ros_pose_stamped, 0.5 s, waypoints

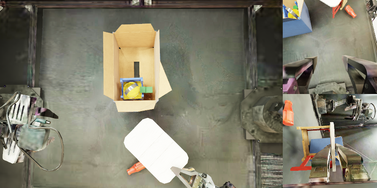R -173 -103 146, 41 91 -1, 3 0 100, 7. L -44 234 259, -7 -46 -88, -98 17 -1, 49. Camera -11 -10 848, 10 1 -99, 1 -100 -1
right_pose: {position: {x: -0.1735, y: -0.1030, z: 0.1458}, orientation: {x: 0.158, y: 0.694, z: 0.690, w: 0.136}}
right_gripper: {position: 0.0068}
left_pose: {position: {x: -0.0439, y: 0.2344, z: 0.2592}, orientation: {x: 0.622, y: -0.744, z: 0.159, w: 0.182}}
left_gripper: {position: 0.0491}

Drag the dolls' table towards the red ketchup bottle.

right_pose: {position: {x: -0.1706, y: -0.1316, z: 0.1313}, orientation: {x: 0.171, y: 0.687, z: 0.686, w: 0.167}}
right_gripper: {position: 0.0000}
left_pose: {position: {x: -0.0439, y: 0.2343, z: 0.2592}, orientation: {x: 0.622, y: -0.745, z: 0.159, w: 0.182}}
left_gripper: {position: 0.0503}
